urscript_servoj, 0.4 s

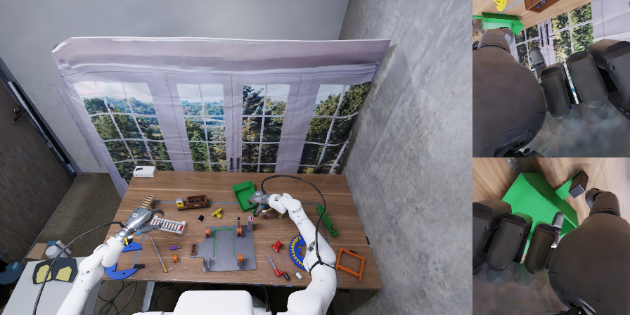R joints -3 -36 -58 -59 -43 29 20, 667 -144 65, 4 -10 -99, -93 -37 0, 40, tips -74 -138 228, -74 -188 229, -35 -148 128, -15 -150 123, 1 -156 117. L joints 86 66 -17 -98 16 -31 9, 503 327 235, 37 -46 -81, 92 4 40, 28, tips -56 152 219, -57 189 220, -27 155 120, -5 155 118, 13 161 109. Camera -129 -55 1312, 70 1 -71, 1 -100 -1
servoj([-0.0592, -0.6219, -1.0100, -1.0257, -0.7468, 0.5106, 0.3546]) # right
rq_move(149) # right
set_thumb([-0.074, -0.138, 0.228]) # right
set_index([-0.074, -0.188, 0.229]) # right
set_middle([-0.035, -0.148, 0.128]) # right
set_ring([-0.015, -0.150, 0.123]) # right
set_little([0.001, -0.156, 0.117]) # right
servoj([1.4946, 1.1580, -0.3038, -1.7148, 0.2812, -0.5384, 0.1522]) # left
rq_move(180) # left
set_thumb([-0.056, 0.152, 0.219]) # left
set_index([-0.057, 0.189, 0.220]) # left
set_middle([-0.027, 0.155, 0.120]) # left
set_ring([-0.005, 0.155, 0.118]) # left
set_little([0.013, 0.161, 0.109]) # left

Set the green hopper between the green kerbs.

servoj([-0.0566, -0.5791, -1.0402, -0.9233, -0.7840, 0.5325, 0.2796]) # right
rq_move(177) # left
